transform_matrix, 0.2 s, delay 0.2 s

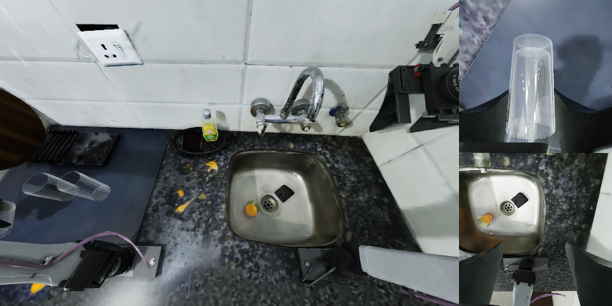R 274 -356 297, 43 0 -90, 0 -100 0, 87. L 102 646 91, -23 15 -96, 77 63 -8, 54. Camera 53 2 543, 51 1 -86, 1 -100 0
right matrix: 0.902 -0.003 0.432 0.274 -0.002 -1.000 -0.004 -0.356 0.432 0.003 -0.902 0.297; gripper: 0.087
left matrix: -0.597 0.770 -0.225 0.102 0.760 0.633 0.150 0.646 0.258 -0.082 -0.963 0.091; gripper: 0.054

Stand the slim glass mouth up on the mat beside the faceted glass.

right matrix: 0.901 -0.003 0.433 0.274 -0.002 -1.000 -0.004 -0.355 0.433 0.003 -0.901 0.297
left matrix: -0.808 0.589 0.026 0.138 0.589 0.808 -0.024 0.669 -0.035 -0.004 -0.999 0.099; gripper: 0.014
